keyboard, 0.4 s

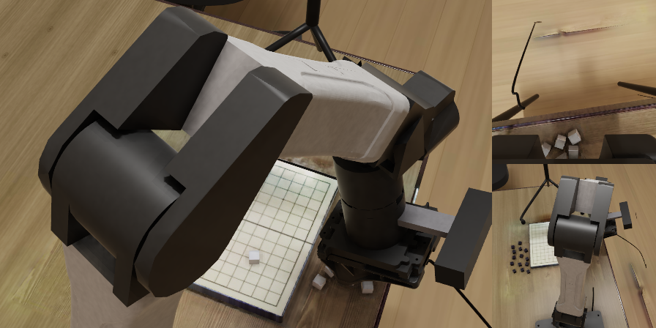R 105 680 376, 22 97 -14, -48 -2 -88, 17. Camera 697, 0 80 60, 100 0 0

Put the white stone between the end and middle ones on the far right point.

> r1 x1
